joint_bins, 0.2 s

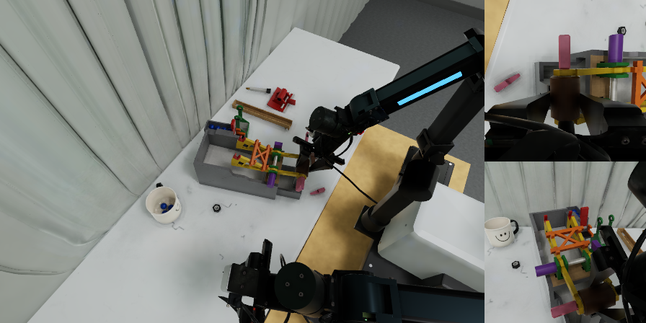R joints 32 92 49 -19 -7 101, 288 -31 129, 29 39 -88, 85 32 42, 38. L joints 25 42 34 -21 3 0, 266 376 284, 79 34 -51, -40 92 -1, 42. Camera 192 420 874, 30 -42 -86, -83 -56 -1

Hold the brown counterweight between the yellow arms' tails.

128 127 126 131 128 128 152 128 128 128 128 128 128 131
